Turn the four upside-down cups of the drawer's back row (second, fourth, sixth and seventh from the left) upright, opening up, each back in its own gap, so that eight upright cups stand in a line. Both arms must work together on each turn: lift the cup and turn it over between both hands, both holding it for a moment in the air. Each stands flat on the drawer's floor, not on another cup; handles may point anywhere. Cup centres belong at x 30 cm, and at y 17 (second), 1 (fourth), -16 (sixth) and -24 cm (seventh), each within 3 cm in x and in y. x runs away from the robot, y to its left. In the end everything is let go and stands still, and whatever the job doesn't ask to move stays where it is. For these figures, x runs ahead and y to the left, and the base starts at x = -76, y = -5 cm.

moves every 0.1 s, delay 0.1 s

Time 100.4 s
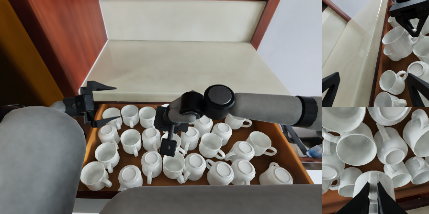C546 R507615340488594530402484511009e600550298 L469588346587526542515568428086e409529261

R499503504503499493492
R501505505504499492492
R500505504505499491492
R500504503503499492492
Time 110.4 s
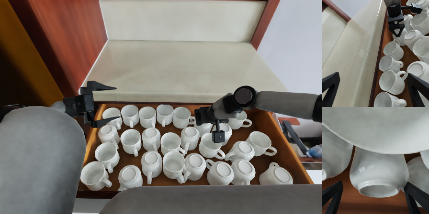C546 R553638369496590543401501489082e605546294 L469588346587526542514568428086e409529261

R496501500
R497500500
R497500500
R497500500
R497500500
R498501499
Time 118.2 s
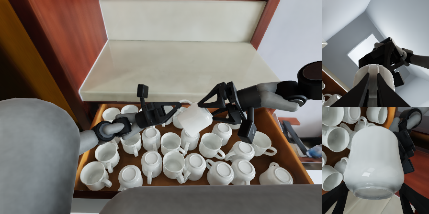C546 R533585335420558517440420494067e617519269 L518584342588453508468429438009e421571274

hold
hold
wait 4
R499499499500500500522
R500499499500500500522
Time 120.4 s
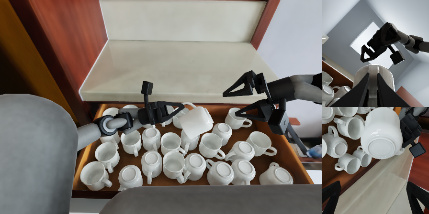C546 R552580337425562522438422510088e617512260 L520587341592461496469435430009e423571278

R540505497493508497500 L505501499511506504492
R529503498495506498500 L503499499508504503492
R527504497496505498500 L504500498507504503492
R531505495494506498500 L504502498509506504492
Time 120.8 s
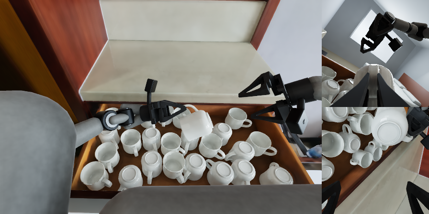C546 R564581337428566524438424520088e617510257 L522588341594468486469441425009e425571280

R540506496494508498500 L505501498511507504492
R528505496495505498500 L503499499507504503492
R526505496495505499500 L503499499507504503492
R531505496495505499500 L504502498509505504492
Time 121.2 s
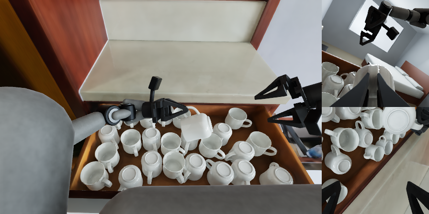C546 R576583336432569525438427530088e617509255 L524589341594475477467447421009e427570283

R540508495495507497500 L505502498511506504492
R527506495496505498500 L503500499508505503492
R526505495496504499500 L504499499508505503492
R531505496495505499500 L504502498509505504492
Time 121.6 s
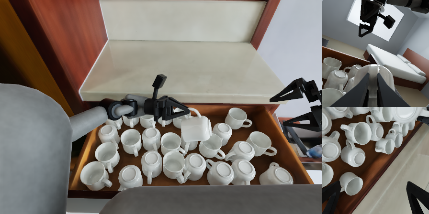C546 R588585334436572526439431539088e617509255 L525591340594484469466454418009e428569286

R538507496495506498500 L505503498510506504492
R524505496496504499500 L503501498507505503492
R524506495496504499500 L504501498508505503492
R529507494495504499500 L505503497511506505492
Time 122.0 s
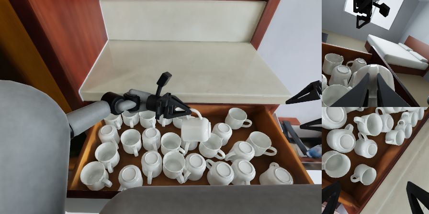C546 R600587333439575527441435547088e617510256 L527592340592494462463461415009e430568289

R534508496495506499500 L506503497511507505492
R516505497497503500500 L506503498513508505492
R501504499 L507504498515509506492
R496501500 L508504498516509508492
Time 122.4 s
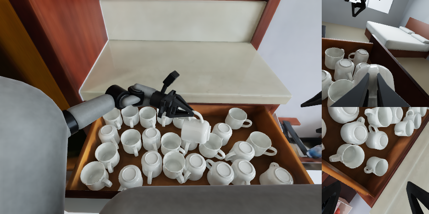C546 R611589332443577528443438554088e618511257 L529594340589509455458472414009e432566292

R497501499 L508504498516510508492
R497501499 L508504498516510507492
R498501499 L508505498516509507492
R498501500 L507506498516509508492
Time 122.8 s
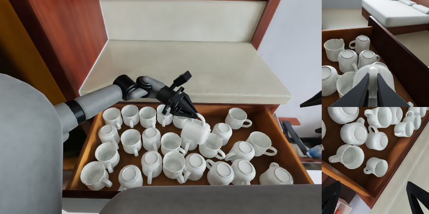C546 R611589332442577528443438554088e618511257 L532597339580529448450486414009e435563296

L507506499516510508492
L508504499517510508492
L508505498516510508492
L507505499516509508492
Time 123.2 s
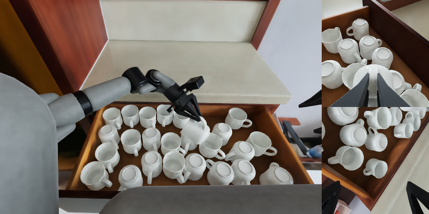C546 R610589332441577527443438554088e618511257 L535600339569550448441497419009e438560300

L508505500517509508492
L509505500517509508492
L510504501517509507492
L510504501517509507492
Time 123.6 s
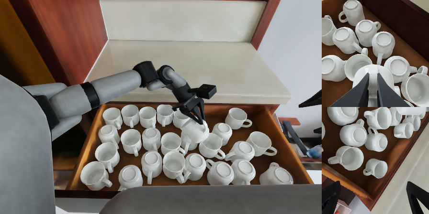C546 R610589332441576527443438554088e618511257 L538604338555569453431505428009e441556303

L509504502517509507492
L509504502517509507492
L509505502517509507492
L510505502517509507492
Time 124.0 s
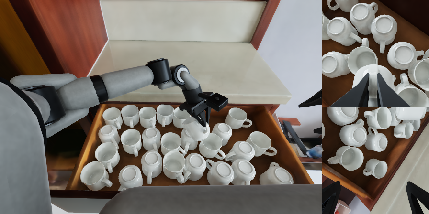C546 R610589332441576527443438554088e618511257 L541607338540584464421511439009e445551306

L509505503517508507492
L509504503517508507492
L509505503517508508492
L510505504517508508492
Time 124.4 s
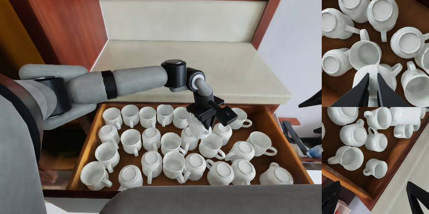C546 R610589332441576527443438554088e618511257 L543610338526594479413513453009e450548308

L511504504517508507492
L510504504517508507492
L510504504517508507492
L510504504517509507492
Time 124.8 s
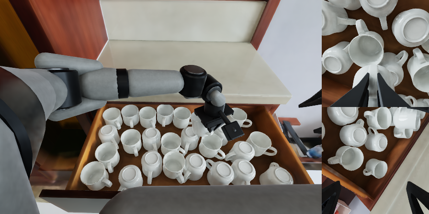C546 R610589332441576527443438554088e618511257 L546614338512599498406511467009e455544311

L511503504517509507492
L508500504510505503492
L507500504509504503492
L505502506511504504492
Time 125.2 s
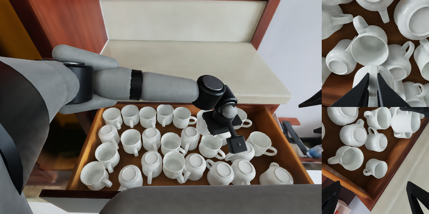C546 R610589332441576527443438554088e618511257 L549616338504599514403507479009e461541312

L506503504512505505492
L507502504511505504492
L506501505511505504492
L504502506511504505492
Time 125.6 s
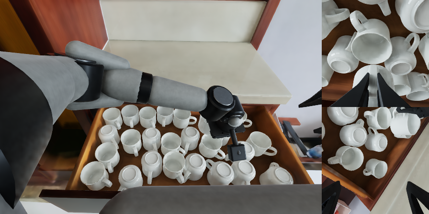C546 R610589332441576527443438554088e618511257 L552618338499596528401503487009e466540313

L503500505507502503492
L502498504503500501492
L499497506
L499497506
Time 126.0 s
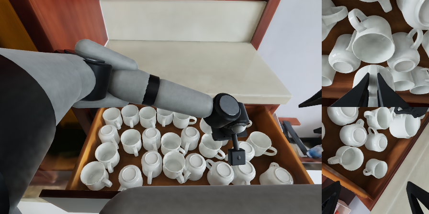C546 R610589332441576527443438554088e618511257 L553619338497594533400501490009e469539313

L499497505
L499497506
L500497504
L500497503
L500498501
